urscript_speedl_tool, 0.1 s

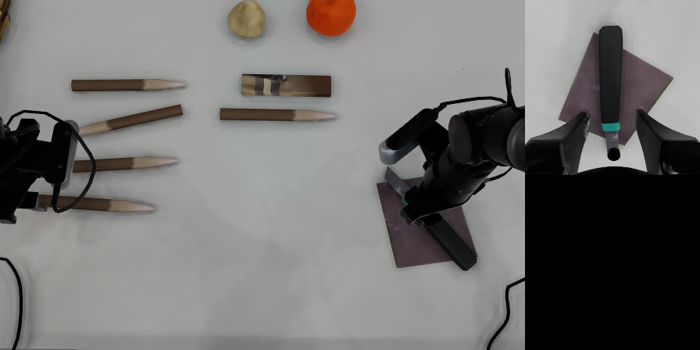R 226 806 303, -3 100 0, -81 -3 -59, 52. L -328 809 329, 9 100 1, 8 -1 100, 44. Camera 861, -1 92 40, 100 1 0

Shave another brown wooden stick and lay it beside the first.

speedl(in_tool([0.001, -0.009, 0.067, 0.08, -0.32, 0.04]), a=5) # right
rq_move(119) # right
speedl(in_tool([0.006, 0.004, 0.055, 0.00, 0.00, 0.00]), a=5) # left
rq_move(142) # left
